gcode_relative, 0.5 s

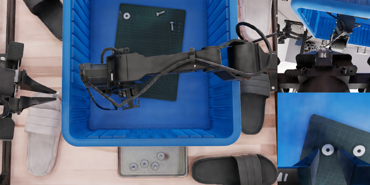R -29 51 24, -1 8 -100, 98 19 1, 31. L -89 187 316, -9 -88 -47, 99 -1 -17, 10. Camera -118 -7 861, 6 2 -100, 0 -100 -2

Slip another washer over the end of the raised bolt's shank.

T1 G91 G1 X-0.4 Y-0.1 Z-0.4 A0.2 B0.5 C0.0 S0.0
T2 G91 G1 X0.0 Y0.0 Z0.0 A0.0 B0.0 C0.0 S0.0
